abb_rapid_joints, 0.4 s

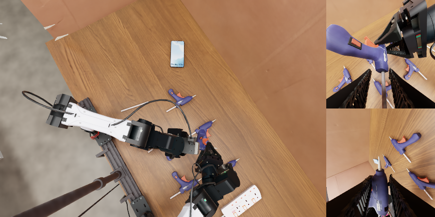R joints 7 85 61 -25 -37 75, 376 -107 204, 49 65 -58, -56 -28 -78, 31. L joints -48 88 75 -32 -9 -5, 316 -54 231, 58 -42 -70, -61 -79 -3, 36. Camera 218 -18 999, 11 17 -98, 85 -52 1
T_ROB_R: MoveAbsJ [6.7,84.6,61.2,-24.9,-37.3,74.7], vmax, fine, tool0;
T_ROB_R: g_MoveTo 30.6;
T_ROB_L: MoveAbsJ [-48.3,88.2,75.4,-32.1,-8.8,-5.1], vmax, fine, tool0;
T_ROB_L: g_MoveTo 35.7;

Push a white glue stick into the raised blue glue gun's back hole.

T_ROB_R: MoveAbsJ [6.1,85.9,62.0,-25.8,-36.8,71.4], vmax, fine, tool0;
T_ROB_R: g_MoveTo 0.0;
T_ROB_L: MoveAbsJ [-47.9,84.1,76.0,-35.8,-5.5,-4.8], vmax, fine, tool0;
T_ROB_L: g_MoveTo 56.4;
